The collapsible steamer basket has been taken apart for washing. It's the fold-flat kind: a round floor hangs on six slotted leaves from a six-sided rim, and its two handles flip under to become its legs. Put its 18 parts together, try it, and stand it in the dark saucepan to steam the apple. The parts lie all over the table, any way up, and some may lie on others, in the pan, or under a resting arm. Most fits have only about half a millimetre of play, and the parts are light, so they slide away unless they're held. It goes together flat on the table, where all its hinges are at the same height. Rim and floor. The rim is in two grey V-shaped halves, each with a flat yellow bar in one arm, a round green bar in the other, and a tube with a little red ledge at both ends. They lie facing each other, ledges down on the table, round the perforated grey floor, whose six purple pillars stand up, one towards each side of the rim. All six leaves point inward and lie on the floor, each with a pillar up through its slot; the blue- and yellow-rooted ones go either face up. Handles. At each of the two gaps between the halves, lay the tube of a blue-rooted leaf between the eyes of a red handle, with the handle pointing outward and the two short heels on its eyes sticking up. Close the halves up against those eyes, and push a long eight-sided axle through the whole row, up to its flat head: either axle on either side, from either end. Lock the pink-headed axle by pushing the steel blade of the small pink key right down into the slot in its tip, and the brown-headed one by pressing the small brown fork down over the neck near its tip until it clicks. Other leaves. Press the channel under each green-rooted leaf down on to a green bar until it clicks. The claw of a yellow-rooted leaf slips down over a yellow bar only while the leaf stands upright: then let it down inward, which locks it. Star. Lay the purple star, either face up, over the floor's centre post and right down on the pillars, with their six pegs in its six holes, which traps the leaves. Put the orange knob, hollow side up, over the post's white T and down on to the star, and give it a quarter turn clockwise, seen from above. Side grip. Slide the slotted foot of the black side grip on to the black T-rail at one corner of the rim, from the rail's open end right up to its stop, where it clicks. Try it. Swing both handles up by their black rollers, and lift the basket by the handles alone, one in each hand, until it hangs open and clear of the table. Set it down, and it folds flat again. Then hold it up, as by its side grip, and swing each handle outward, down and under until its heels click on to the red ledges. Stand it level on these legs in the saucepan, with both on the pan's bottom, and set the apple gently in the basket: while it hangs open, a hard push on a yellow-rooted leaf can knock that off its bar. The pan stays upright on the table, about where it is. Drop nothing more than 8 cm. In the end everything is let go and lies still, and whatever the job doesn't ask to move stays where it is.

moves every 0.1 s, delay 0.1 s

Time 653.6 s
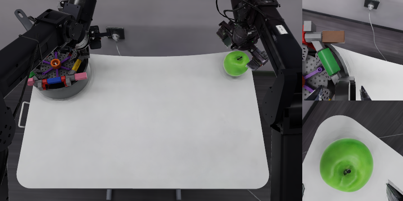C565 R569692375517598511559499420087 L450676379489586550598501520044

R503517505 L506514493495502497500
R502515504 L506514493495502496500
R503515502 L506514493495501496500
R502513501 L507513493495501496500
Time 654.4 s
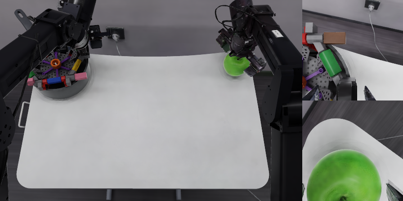C565 R570700377517598513559501419087 L450677379489586550598502519046

R502511500 L506512494496502497500
R501508501 L505512494496502497500
R500506500 L505511495496501497500
R500504500 L506509496496501496500
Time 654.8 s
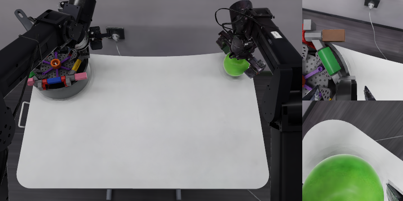C565 R571702377517598512559500419087 L450677379489587549598502519046

R500502500 L506509496496501497500
R500502500 L506510495496501497500
R500502500499500500460 L505511495496501497500
R500502500499500500460 L504512495496501497500
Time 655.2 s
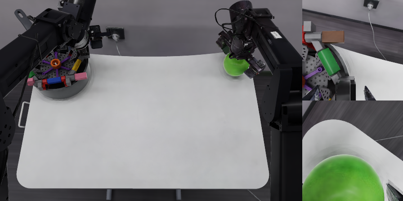C565 R571702378517598513559500419078 L450676379490586549598501519046

R500503498499500500460 L505512495496501497500
R500503498499500500460 L505512495496501497500
R500502499499500500460 L505512495496501497500
R500502499 L505512495496501497500
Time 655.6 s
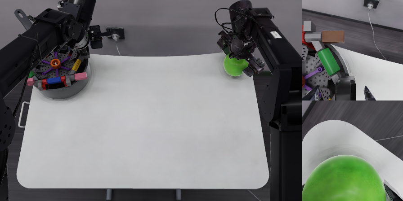C565 R571702378517598512559500419078 L450677379489586549598501519046

R500502499 L505512495496501497500
R500502499 L504509495497501498500
R500502499 L503505497
R500502499 L501502499
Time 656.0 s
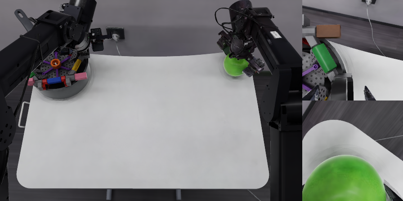C565 R571702378517598512559500419077 L451679378492588547598500518046

R500502499
R500502499 L501502499
R500502499 L501502499
R500502499 L501502499
R500502499
R500502499
R500502499
R500502499
hold
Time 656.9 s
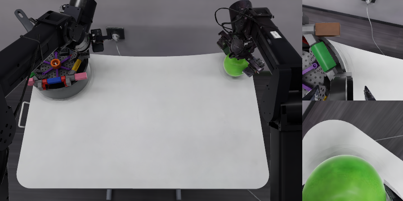C565 R571702378517598512559500419077 L451679378492588547598499518046

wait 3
R500489499 L502480490
R500476499 L503460479
R491476500500495500490 L494461473496502500500
R481481501501490500490 L485474474493504501500
R474486501501486501490 L478493470488506502540
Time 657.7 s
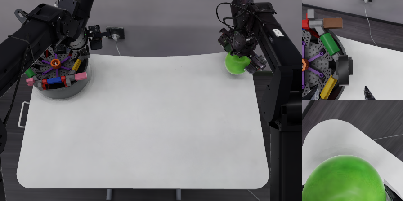C565 R569698377517598511562498421077 L450668370494590543599499516046

R469489501501484501490 L476499466487507501540
R473491501501486501490 L480499467488508500528
R474492501501486501490 L482502467489508499509
R475491501501485501490 L483507466489508499500
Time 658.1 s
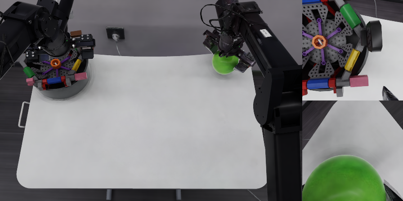C565 R558696376513598512576498435077 L442669358497595530600500509086

R475491501501486500490 L485508467489507499500
R470491500502484500490 L492503481494505499500
R464491498502481501490 L498499492498503499500
R461492497502478501490 L500497498
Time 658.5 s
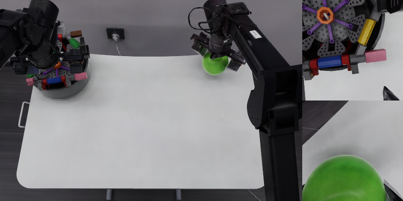C565 R548696374510598514587498451077 L438671350499598521600500504086

R461492497502478501490 L500497499
R462493496502478501490 L500497499
R462493494502478501490 L500497499
R462493493502479501490 L500497499
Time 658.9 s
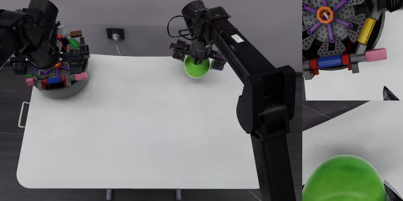C565 R533696371505599516597498478077 L438671350500598521600499504086

R463493493502479501490 L500498499
R463493491502478502490
R463493490502478502490
R463493490503478502490
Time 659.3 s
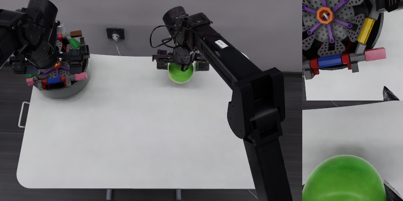C565 R521696366500599516600499504077 L438671350500598521600499503086

R463494489503478502490
R463494487503479502490
R464494486503479501490
R464495486503478502490
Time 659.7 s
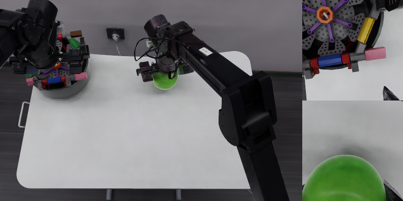C565 R508697360496599516595499531077 L438671350500598521600499503086

R466496486503479502490
R477495492502486502490
R481496493503489502490
R481497493503489502490
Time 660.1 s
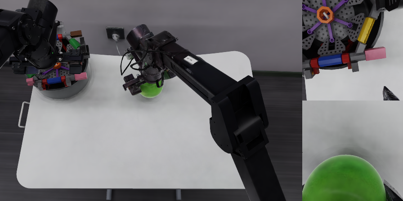C565 R499698354492598516587499550077 L438671350500598521600499503086

R482498493502490502490
R483497495502491502490
R487497496502493502490
R493500499501497502490
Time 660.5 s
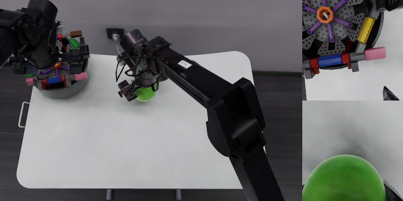C565 R494699352490598516581499559077 L438671350500598521600499503086

R496502501
R496503502
R497505501
R497506501
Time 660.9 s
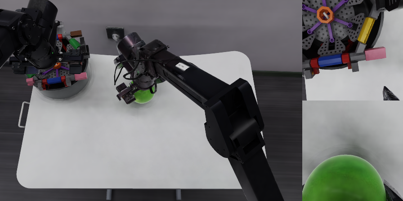C565 R494701351489598516580499560077 L438671350500598521600499503086

R497505502
R497502502
R497500502
R497500502
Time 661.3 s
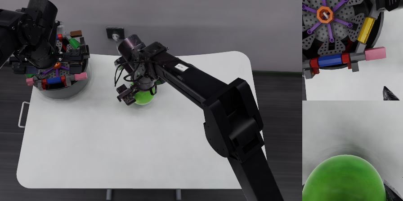C565 R494702351489598516580499560077 L438671350500598521600499503086

R496500502
R497500502
R497500502
R496500502
R497500502
R497500502
R497500502
R497500502
R496500502
R497500502
R497500502
R497500501
R498500501
R498500500
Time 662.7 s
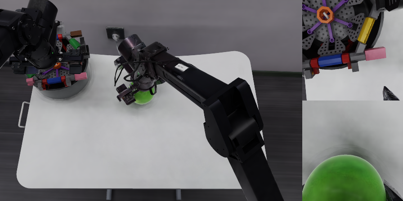C565 R493702352488598517580499560077 L438671350500598521600499503087

hold
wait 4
R499500500500499500514
R499500501500500500512
R499500500500500500509
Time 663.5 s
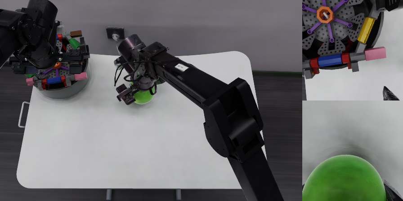C565 R493703352488598517580500560085 L438671350500598521600499503087

hold
R501497501
R501497500
R501497500
R502484498
R504470495
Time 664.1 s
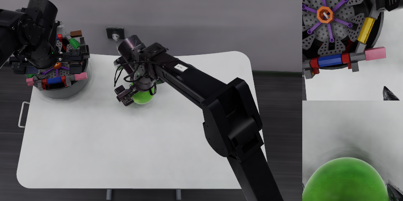C565 R493703351488598516580500560087 L438671350500598521600499503087

R506460493 L508498502500505500500
R505456494 L515496504499510501500
R515462495501502500500 L525500506499517501500
R526467495500504500500 L530507505498520501500
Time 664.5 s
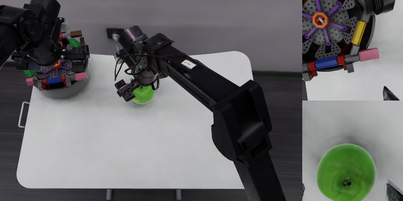C565 R495689350487598517580500560087 L443669352502598522600500492087

R520478497500503500500 L520507503498514501500
R525482497500504499500 L516506502498511500500
R530482493499505499500 L516506502499512500500
R534476492499506499500 L519508503499514500500
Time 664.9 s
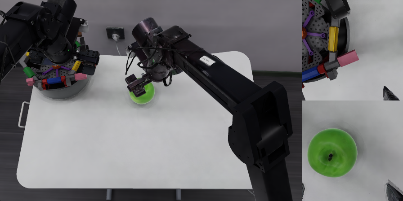C565 R504683348488598517583500556087 L450670353505598519597500475087

R525480495500504500500 L516507502499511500500
R526484492500505499500 L516507502499510500500
R530485488500505499500 L518507502499511501500
R534481487500506500500 L522509501499514501500
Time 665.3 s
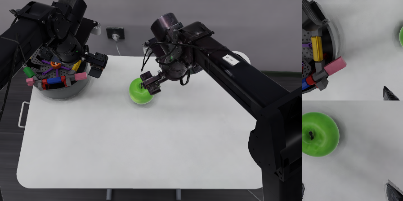C565 R514677346489598517586500550087 L456672354507598518592500462087

R525484492501505500500 L516508500499510500500
R526487490500505499500 L515508500499510500500
R530489485500505499500 L518508501500512500500
R533486481500506499500 L523509500499514500500
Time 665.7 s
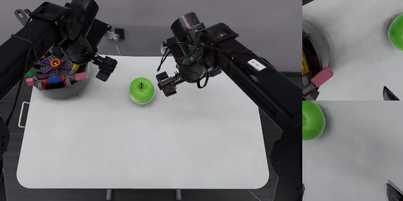C565 R525673341490598518589501545087 L462674354509598517586500449087

R526489488500505500500 L518507500499511499500
R524492486500505500500 L516508499499510500500
R527493480499506500500 L518510499500512500500
R532491477500507499500 L522511498500514500500
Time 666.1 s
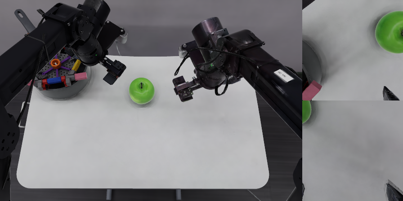C565 R535670336491598518592501538087 L469677354512598515578500437087

R523493484500505499500 L517508499500510499500
R522496482500505499500 L517508499500510499500
R525498477500506499500 L519510499500512500500
R530497473500507500500 L524512498500514500500
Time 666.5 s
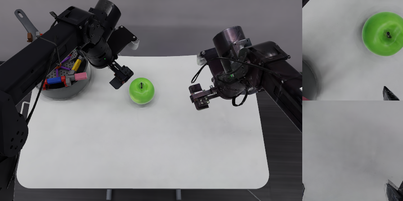C565 R545669328492598519595501532087 L475679354514598513568500427087

R521497482500505500500 L518510498499510499500
R519501480500505500500 L517510497499510499500
R521504474500506500500 L519511497500512499500
R524504471499507499500 L522513495500514499500
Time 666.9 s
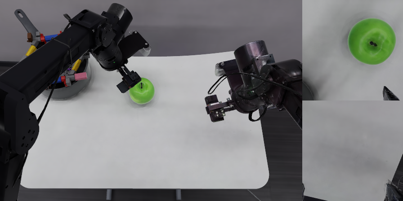C565 R553670320493598520597502524087 L482683353516598511557500418087

R517502480500505499500 L518510496500511499500
R513505483500504499500 L514510497500509499500
R511507484500504500500 L513510498500507499500
R511507485500504500500 L513511497500507499500
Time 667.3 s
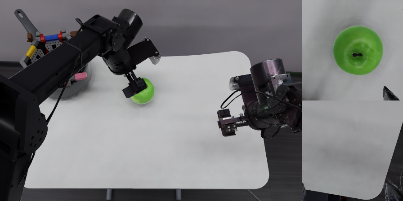C565 R559672312495598520598502519087 L487686352518598509547500412087

R508505488 L512510497500506499500
R506503491500502499500 L510508498500505499500
R505502492 L508508498499504500500
R506502493500502499500 L507507498499504500500
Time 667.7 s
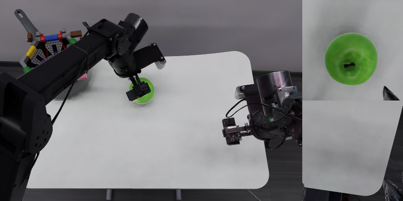C565 R561674309495598521599502516087 L490688351519598509542500409087

R506502493 L506506497499504500500
R506502493500502500500 L506506497499503499500
R506502493499502500500 L507507497499503499500
R504501495 L506506498
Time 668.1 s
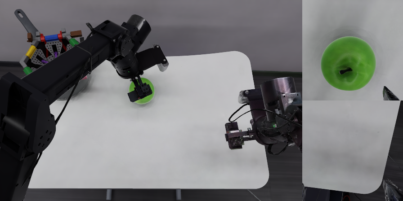C565 R563675307495598521599502514087 L492689351519598508538500408087

R502500497 L504505498
R501500498 L503503499
R501499498 L503502499
R501499498 L503503499
R501499498 L503503499
R501499498 L503502499
R501499498 L503502499
R501499498 L503503499
R501499498 L502503499
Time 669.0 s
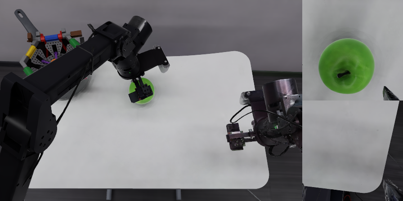C565 R563675306495598521599502513087 L492690351519598508538500407087

L502503498
L503503498
L503503498
L502502499
L502502499
L502502499
L502502499
L502503499
L502502499
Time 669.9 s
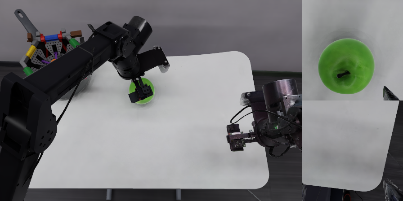C565 R563675306495598520599502513087 L492690351519598507537500407087

L502502499
L502502499
L502502499
L502502499
L502502499
L502502499
L501502499
L504512500
L506520500
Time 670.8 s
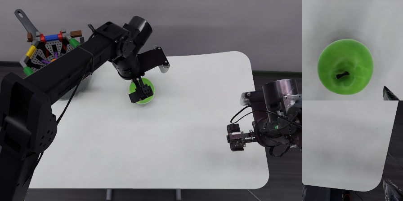C565 R563675306495598520599502513087 L493691351520598508537500407087

L506523500
L505517499
L504512501
L504511501
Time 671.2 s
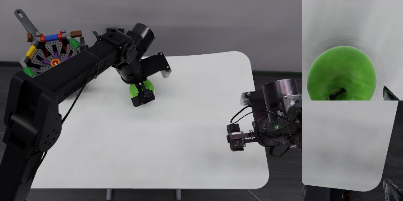C565 R563675306495598520599502513087 L494697351520598507537500407087

L503512500
L503511499
L503509499
L502509499
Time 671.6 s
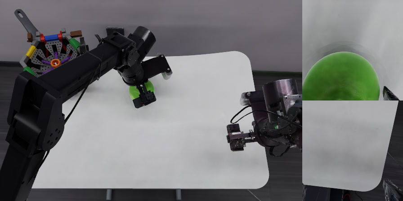C565 R563675306495598520599502513087 L495700351520598507536500407087

L502510500
L502508500
L501506499
L501502499
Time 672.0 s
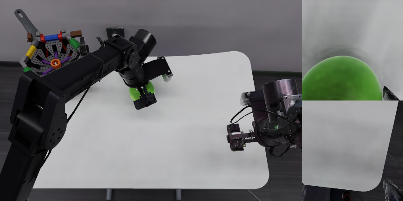C565 R563675306495598520599502513087 L495703351520598507536499407087

L501502499
L501502499
L501501499500500500460
L501501499500500500460
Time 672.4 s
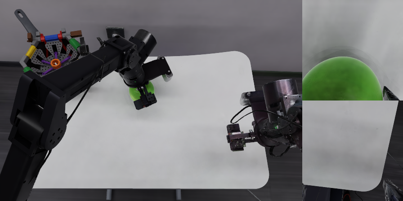C565 R563675306495598520599502513087 L495703351520598507536499407080

L501502499500500500460
L501502499500500500460
L501501499500500500460
hold
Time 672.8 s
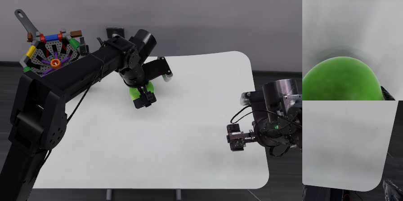C565 R563675306495598520599502513087 L495703351520598507536500407079

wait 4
L500486499
L500471499
L498460500500499500490
L496455502501497500490
L487451506500490500490
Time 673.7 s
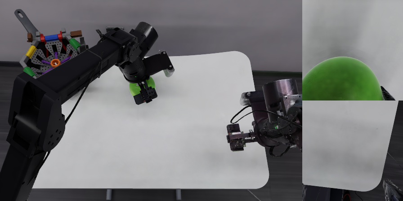C565 R563675306495598520599502513087 L496691352520598508537500407079

L478448509500485500490
L472452513500480500490
L468458515500478500490
L468468514500477500490
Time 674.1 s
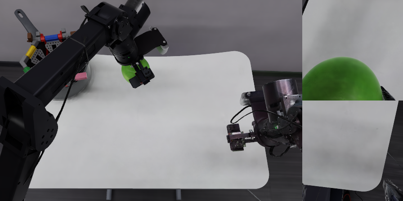C565 R563675306495598520599502513087 L488674357519597513555500417079

L468473512500477500490
L469476512501478500490
L469477513501478499490
L469479513501477499490
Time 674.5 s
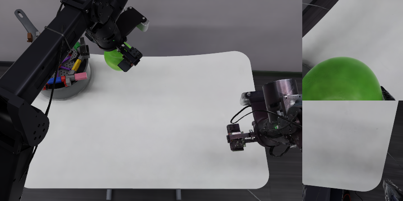C565 R563675306495598520599502513087 L478666362516597518576500435079

L469481513501477499490
L468485512501477499490
L468488511501477499490
L468489510501477499490
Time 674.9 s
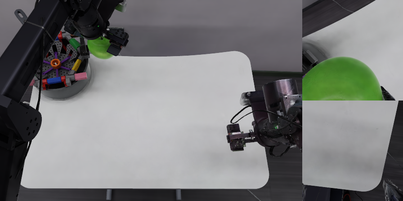C565 R563675306495598520599502513087 L467661366512597522591499458079

L468487511502477499490
L468488511502477499490
L467490510502477499490
L467494509501477499490
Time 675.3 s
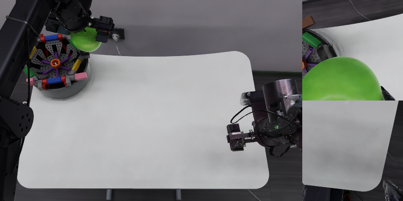C565 R563675306495598520599502513087 L456658370507596526599497484079

L467495509501477499490
L467496509502477499490
L467500508501477500490
L467503508501477500490
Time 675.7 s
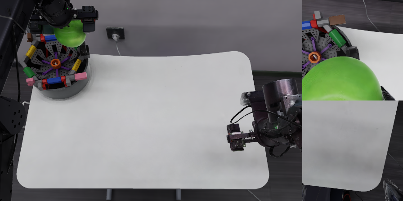C565 R563675306495598520599502513087 L445657373501596528599495512079

L466504508501477499490
L466514506499477500490
L466518505499477500490
L473525499497483501490
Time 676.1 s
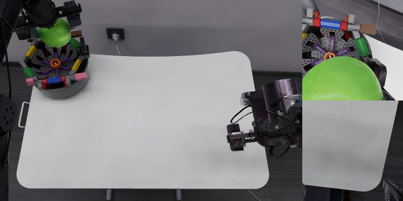C565 R563675306495598520599502513087 L433663374495597524592495539079

L481526496497488502490
L485522496497492502490
L489515497498494502490
L492512499500496501490
